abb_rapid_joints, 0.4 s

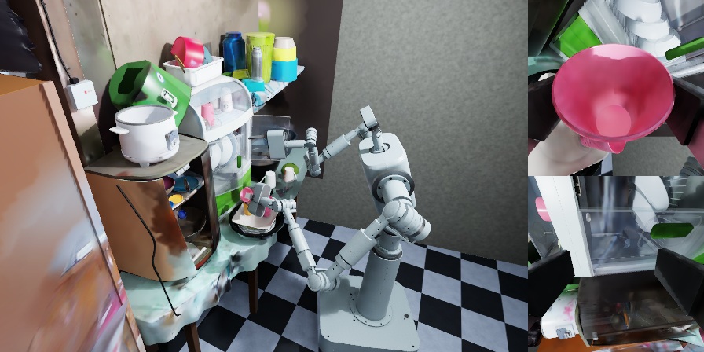R joints -22 89 56 -121 -23 92 120, 716 -169 494, 99 -9 -15, -14 2 -99, 86. L joints -148 -77 145 -104 -26 45 -72, 716 3 297, 55 -75 -38, -22 -57 79, 73. Base. Camera 461 1327 1238, 11 -85 -52, -99 -13 0
T_ROB_R: MoveAbsJ [-22.1,88.7,56.3,-121.4,-22.9,91.5,120.0], vmax, fine, tool0;
T_ROB_R: g_MoveTo 86.1;
T_ROB_L: MoveAbsJ [-148.5,-77.4,144.7,-104.2,-25.9,45.3,-71.5], vmax, fine, tool0;
T_ROB_L: g_MoveTo 73.5;
Set_base [0.0,0.0,0.0];

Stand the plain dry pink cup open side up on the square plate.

T_ROB_R: g_MoveTo 85.9;
T_ROB_L: MoveAbsJ [-148.5,-77.7,144.7,-103.7,-27.3,45.8,-65.8], vmax, fine, tool0;
T_ROB_L: g_MoveTo 69.8;
